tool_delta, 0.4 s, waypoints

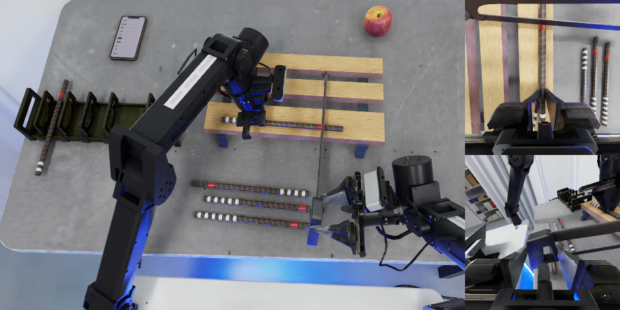R 96 748 206, -95 32 4, 14 31 94, 56. L -5 779 435, 29 95 -6, -14 -2 -99, 12. Camera 863, -8 91 41, 100 9 0

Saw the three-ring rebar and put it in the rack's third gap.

R506460498500500505459 L500500500500500500488
